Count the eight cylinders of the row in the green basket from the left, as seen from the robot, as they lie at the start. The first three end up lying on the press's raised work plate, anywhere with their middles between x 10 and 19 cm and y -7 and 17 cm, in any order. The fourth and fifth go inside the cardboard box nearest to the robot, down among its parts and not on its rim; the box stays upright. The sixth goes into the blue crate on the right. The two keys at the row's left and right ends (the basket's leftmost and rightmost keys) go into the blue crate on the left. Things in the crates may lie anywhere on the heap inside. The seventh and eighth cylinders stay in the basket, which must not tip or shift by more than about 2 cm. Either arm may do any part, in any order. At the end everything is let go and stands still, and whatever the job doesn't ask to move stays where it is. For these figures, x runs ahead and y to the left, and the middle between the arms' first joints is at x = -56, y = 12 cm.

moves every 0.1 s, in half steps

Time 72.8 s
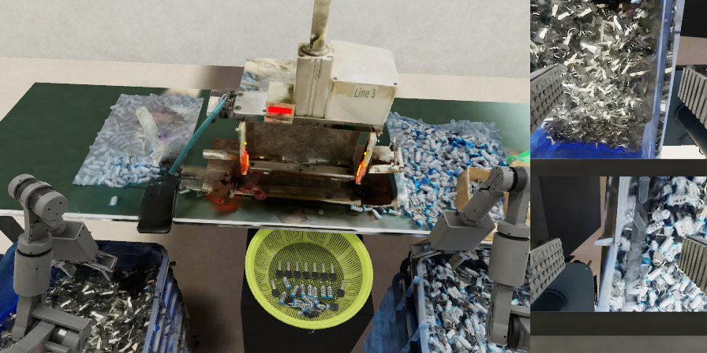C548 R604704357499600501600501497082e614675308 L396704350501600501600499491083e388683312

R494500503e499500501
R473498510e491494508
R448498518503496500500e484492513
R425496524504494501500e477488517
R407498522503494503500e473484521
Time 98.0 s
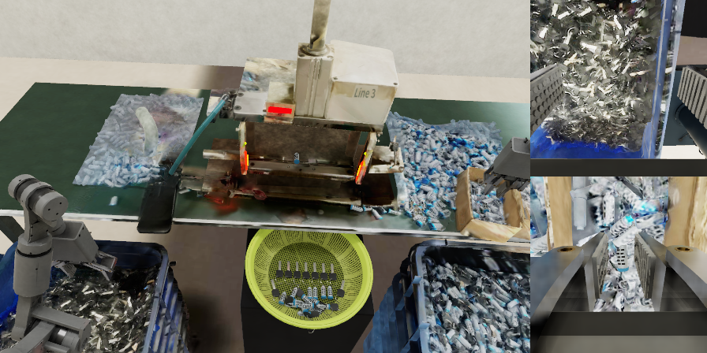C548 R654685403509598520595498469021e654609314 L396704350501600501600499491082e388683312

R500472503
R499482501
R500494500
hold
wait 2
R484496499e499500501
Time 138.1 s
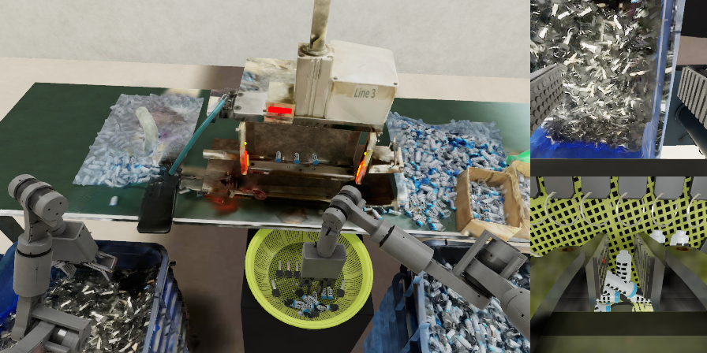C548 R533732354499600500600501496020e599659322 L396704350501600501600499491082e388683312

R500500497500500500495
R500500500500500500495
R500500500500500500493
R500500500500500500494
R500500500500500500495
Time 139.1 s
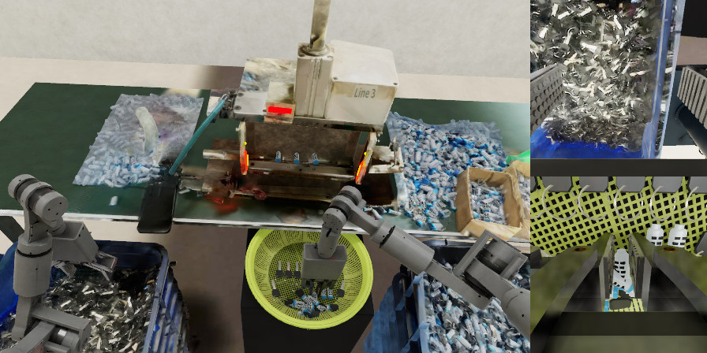C548 R533731353499600500600501496011e599658323 L396704350501600501600499491082e388683312

R500472500
R499472501
R500472503
R500476503
R499488501
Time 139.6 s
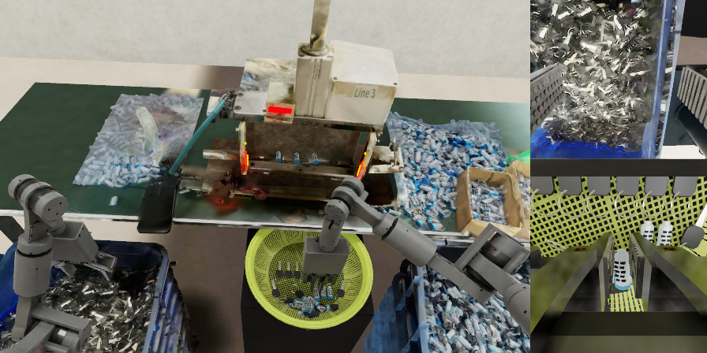C548 R533725353499600500600501496011e600655324 L396704350501600501600499491082e388683312

hold
hold
hold
R518494510501502499500e513496501
R564474535508506494500e542486503
R617450564518510490500e581474504
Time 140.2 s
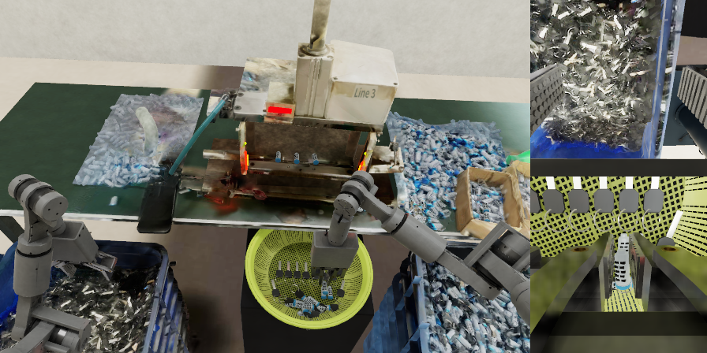C548 R539722356501600502600500495011e603654325 L396704350501600501600499491082e388683312

R662428578525514486500e607460500
R688410575530516482500e620448493
R691400564533514479500e619440486
R675400548530512479500e606440479
R639416529523510480500e579448480
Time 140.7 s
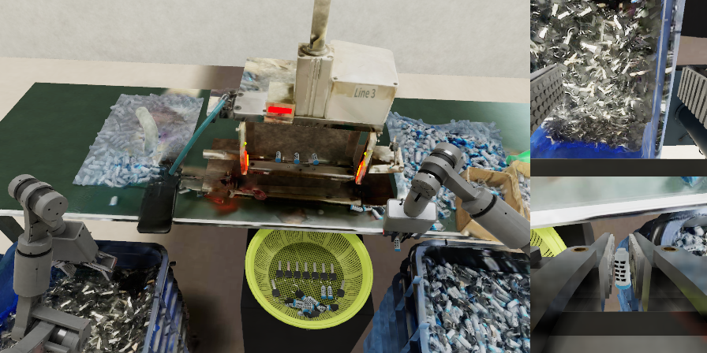C548 R589695375521593530597485479011e633640322 L396704350501600501600499491082e388683312

R585446514516508487500e547466487
R531478506506504497500e520486494
R506496500
hold
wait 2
R514514497500498497500e510502493
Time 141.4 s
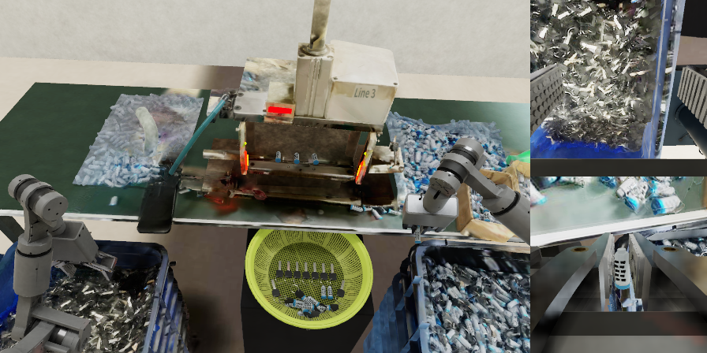C548 R597691376526591533595482476011e639636321 L396704350501600501600499491082e388683312

R547550485500498494500e541510470
R586592462497496492500e574514441
R618622431493494487500e598508417
R632634397487492487500e602496401
R626626369484488490500e598480397
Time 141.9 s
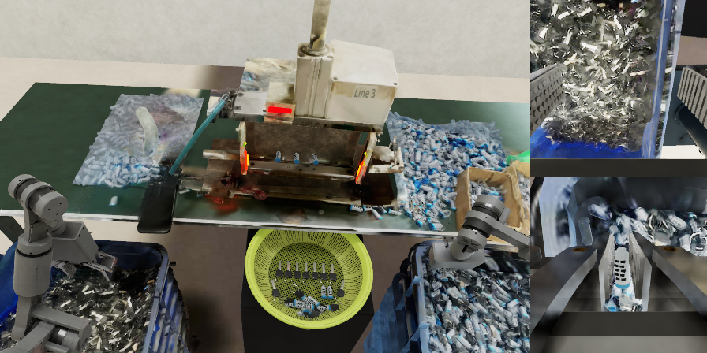C548 R621719359530591530595474484011e660637302 L396704350501600501600499491082e388683312

R611604359483488491500e581468405
R585578373483492494500e558468428
R550544417487496496500e531478458
R521514465494498497500e513490484
R503502494
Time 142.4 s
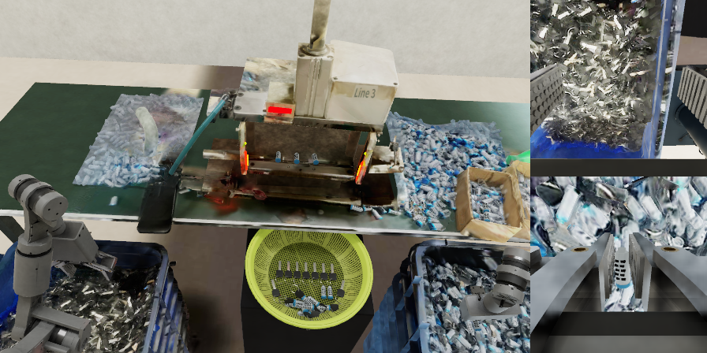C548 R636733337532592523595469493011e672632288 L396704350501600501600499491082e388683312

hold
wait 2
R500512500
R500522500
R500524500
R501522499
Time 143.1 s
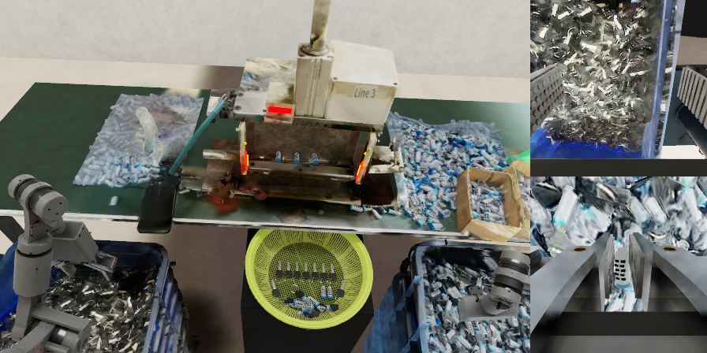C548 R637737338532592524595469492011e671634288 L396704350501600501600499491082e388683312

R501520499e496498507
R499512499e497490511
R499506501
R499510501
R500508500500500500516
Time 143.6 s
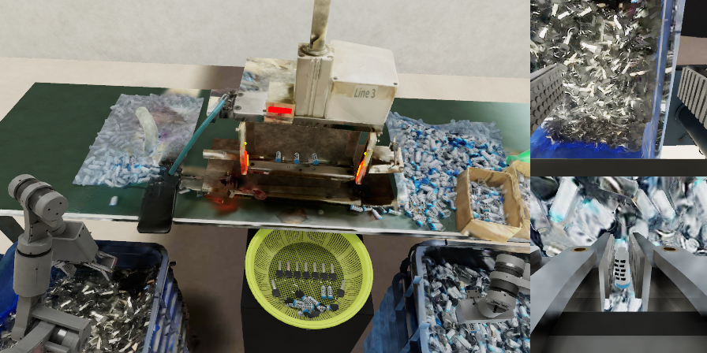C548 R637740338532592523595469492011e670634289 L396704350501600501600499491082e388683312

R501502499500500500516
R500500500500500500513
hold
hold
hold
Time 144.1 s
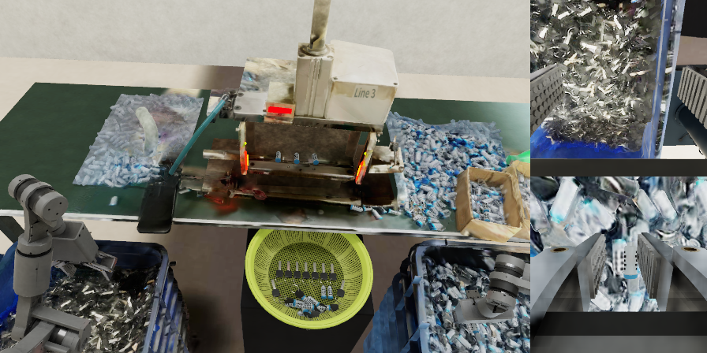C548 R637740338532592523595469492025e670634289 L396704350501600501600499491082e388683312

hold
R500488500
R500476500
R500472500e503464511
R501472501500500500495e503460514
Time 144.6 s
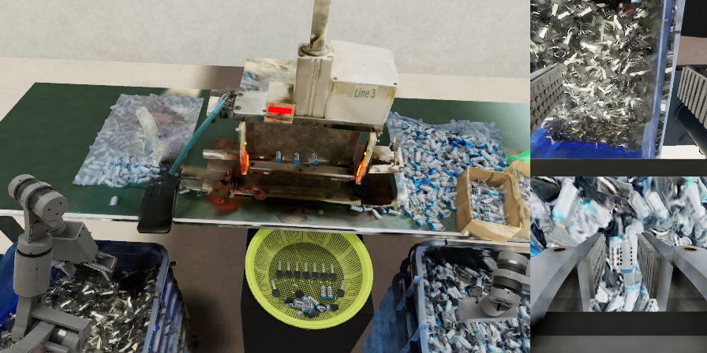C548 R637736337532592523595469492025e671630290 L396704350501600501600499491082e388683312

R500470503500500500495
R500482503501500501495
R501496501500500500495
hold
hold
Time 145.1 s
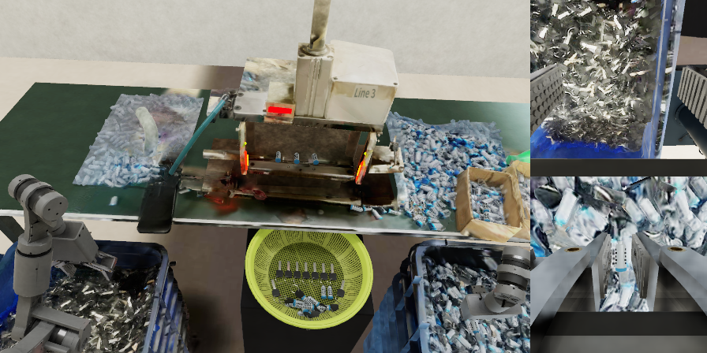C548 R637733337532592523595469492016e671626291 L396704350501600501600499491082e388683312

hold
hold
L510500504e503498503
L538498521501504499500e511492511
L576494540504508499500e524484524
L613492548506510497500e538476533
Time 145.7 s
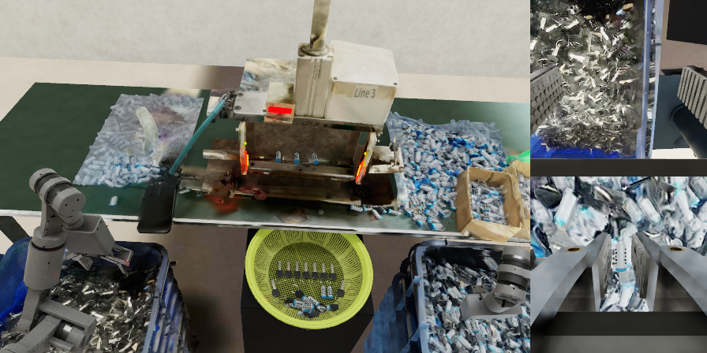C548 R637733337532592523595469492016e671626291 L408704356502600503599498488082e392680316

L646490547504512496500e548468540
L671490541503512497500e556458545
L687494526501510499500e565450548
L692498509e571442545
L687504492499500501500e573436543
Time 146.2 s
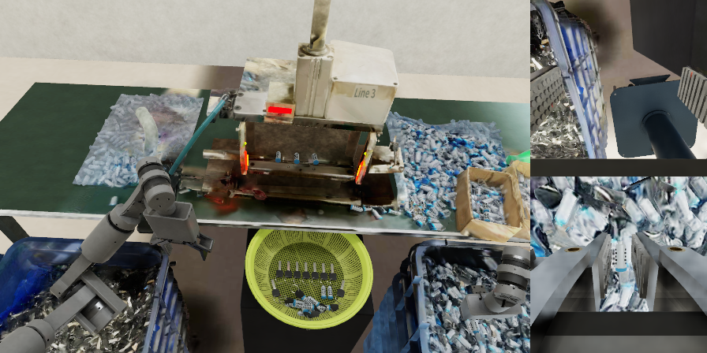C548 R637733337532592523595469492016e671626291 L457703363506600504598495482082e408668327

L675510481500494503500e576432537
L656516475500488506500e576428531
L632524473500480508500e575428524
L608526480503474508500e571430517
L589526490506472506500e564434510
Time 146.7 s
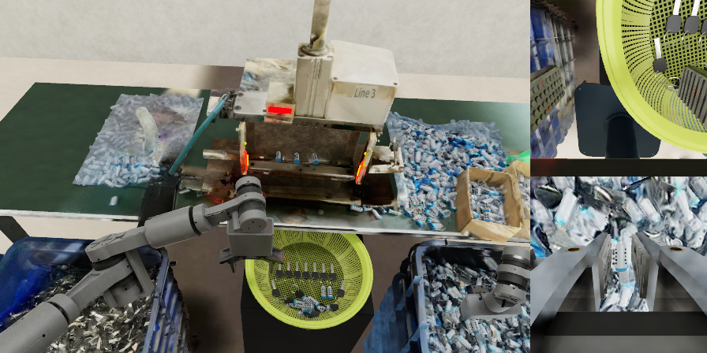C548 R637733337532592523595469492016e671626291 L495710356501600504600499501082e427649334

L571520503507472504500e557440506
L554516511508472503500e551446500
L540510517508474503500e540456497
L527506516507482501500e531468497
L516502513506490500500e516482499
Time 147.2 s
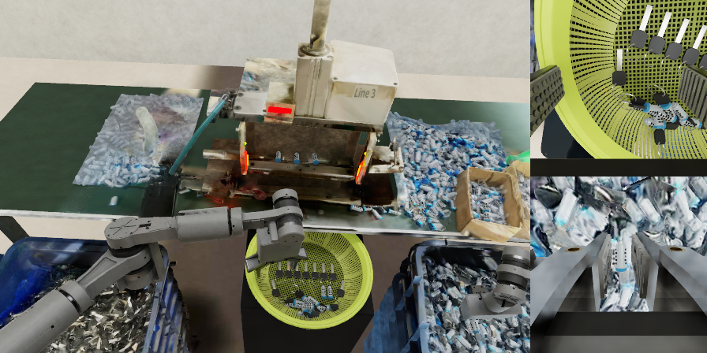C548 R637733337532592523595469492016e671626291 L507714359498600509597500523082e438638334

L503500506e506492500
hold
hold
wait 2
L500512500500500500460
L500522500500500500460
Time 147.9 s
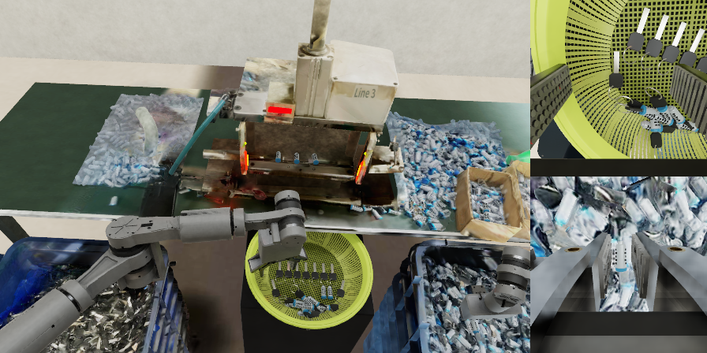C548 R637733337532592523595469492016e671626291 L508715359498599510597500524064e439637334

L497524500500500500460
L496524499500500500463
L497522497500500500483e496492504
L499518499e497486506
L496514504
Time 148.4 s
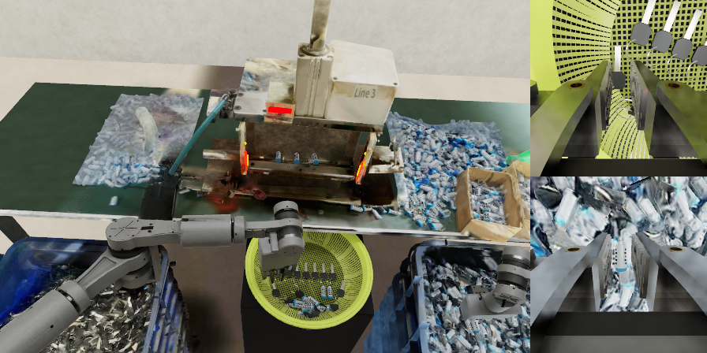C548 R637733337532592523595469492016e671626291 L508721358498600510597499524014e438638334

L497514503
L497514500
L499514499
L500512500e503488503
L499508499e501484504
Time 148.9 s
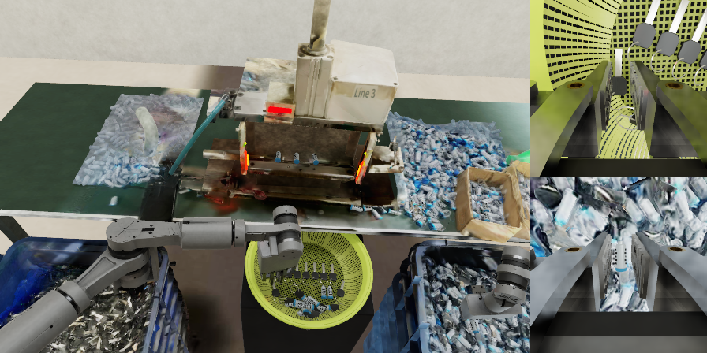C548 R637733337532592523595469492016e671626291 L507724358498600509597500524014e438639334

L497506503
L499508501
L499508499
L500506500
L500506500e503486503
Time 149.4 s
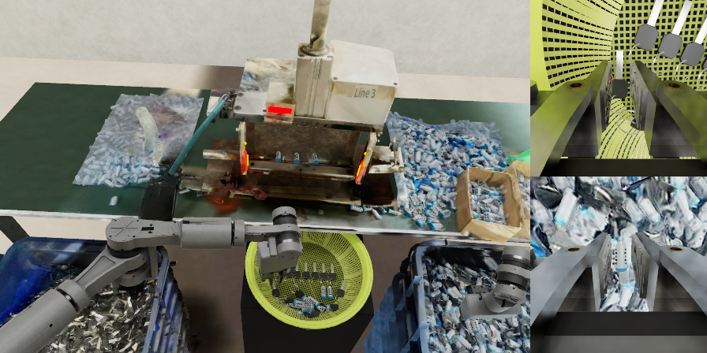C548 R637733337532592523595469492016e671626291 L507726358498600510597499524014e438638334

L500506500e504482504
L497504503
L499504501
L500504500
L500504500
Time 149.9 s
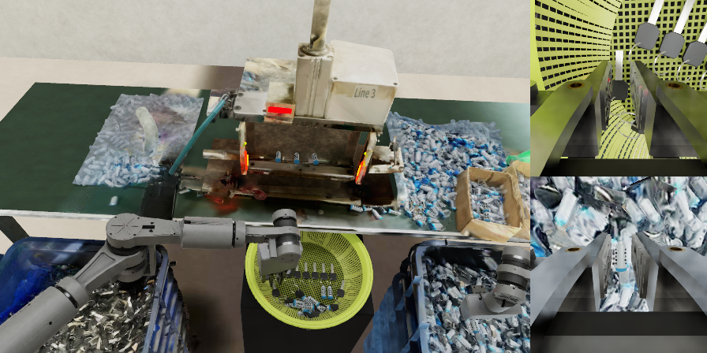C548 R637733337532592523595469492016e671626291 L507727358498599510597499524014e438636335

L500504500
L500506500e504488501
L500506500e504486501
L497504503
L499504501
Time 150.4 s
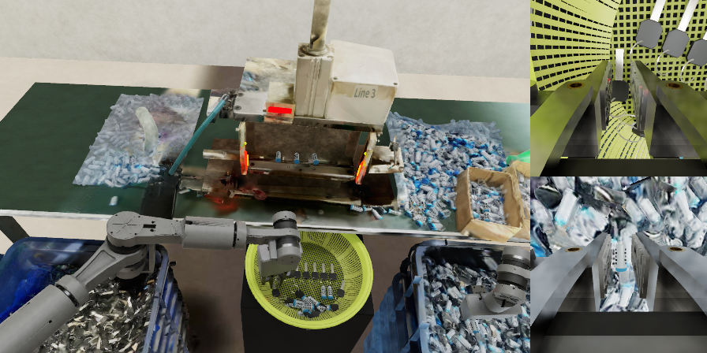C548 R637733337532592523595469492016e671626291 L507729358498600510597500524014e438635335

hold
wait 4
L496512504
L494520508
L496516507
L499510501
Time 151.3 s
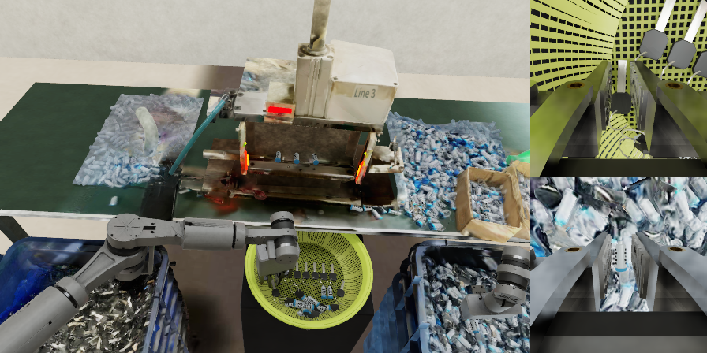C548 R637733337532592523595469492016e671626291 L506731360498600510597499525014e438637335

L500510500
L500510500
L500508500e506488500
L499506499e506486503
L497502503
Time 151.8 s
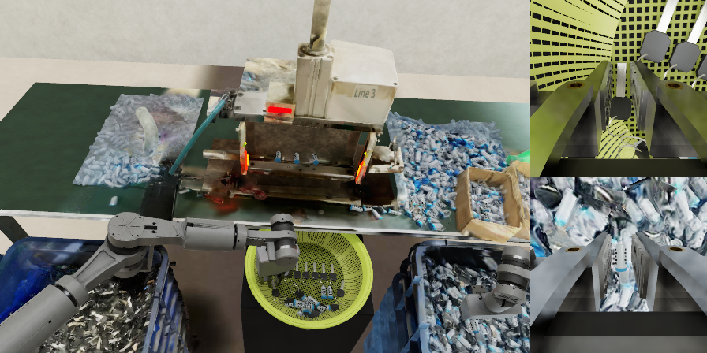C548 R637733337532592523595469492016e671626291 L506733360498599510597499524014e438636335

L500504500500500500495
L500502500500500500495
L500502500499500501495
L497502500499500501495
L500498500500500500495
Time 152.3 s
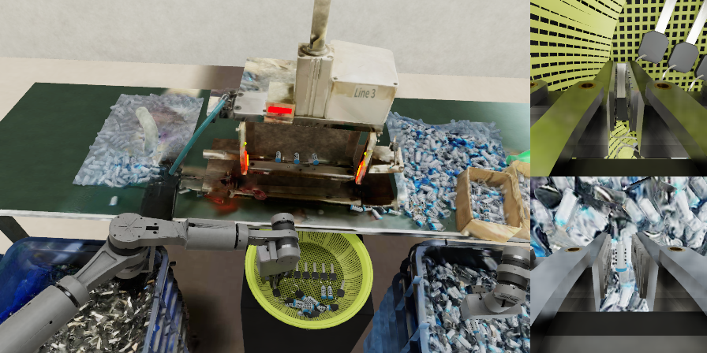C548 R637733337532592523595469492016e671626291 L507733360498599510597500524006e439636335

L499500499500500500495
L499502499500500500495
L500502500500500500507
L500488500
L497476500
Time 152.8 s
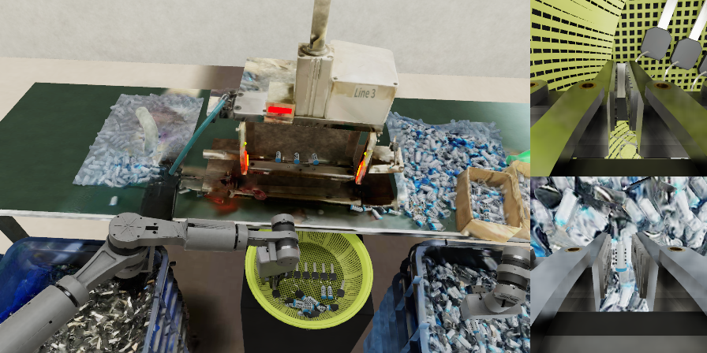C548 R637733337532592523595469492016e671626291 L506732360497599510597500524006e439635335

L501474499
L501472501
L501470501
L501472501
L501482501e501474507
